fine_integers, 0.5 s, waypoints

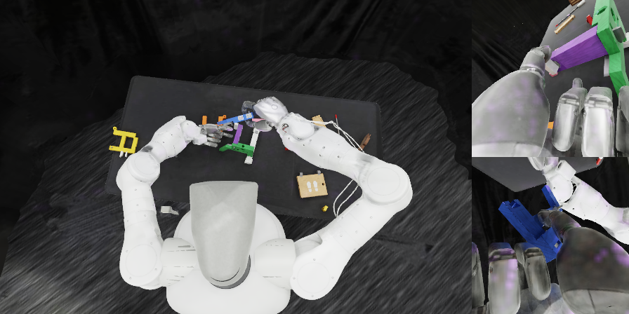R 499 -46 316, 19 63 -75, -89 -22 -40, 10, tips -39 -86 194, -40 -102 194, -24 -78 98, -3 -82 92, 18 -87 80. L 522 15 86, -8 -100 -2, -7 2 -100, 56, tips -51 61 200, -51 129 200, -25 75 101, -5 78 96, 15 80 86. Camera 42 -27 1288, 30 1 -96, 2 -100 -1
49919,-4554,31581,-20134,13772,2845,956,-3936,-8637,19380,-3958,-10209,19433,-2362,-7799,9816,-263,-8161,9185,1753,-8666,8024,52225,1548,8622,-136,-21667,21243,5613,-5085,6141,19986,-5079,12944,20019,-2543,7490,10055,-518,7760,9597,1520,8043,8576

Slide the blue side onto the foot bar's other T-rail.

54807,-7128,20985,-16698,17057,5012,0,-3966,-8591,19408,-3957,-10208,19432,-2362,-7800,9815,-267,-8167,9178,1753,-8666,8024,52246,1644,8572,-95,-21698,21227,5578,-5085,6140,19987,-5080,12947,20019,-2544,7492,10053,-518,7760,9597,1516,8051,8569
